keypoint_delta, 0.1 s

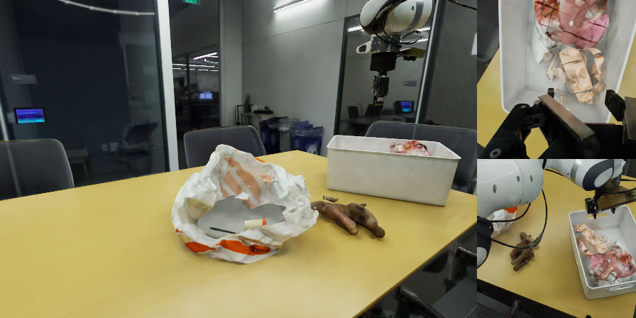R 481 49 911, 5 100 9, -34 10 -94, 66. Camera 351, 0 26 97, 100 0 0

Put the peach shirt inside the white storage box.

done
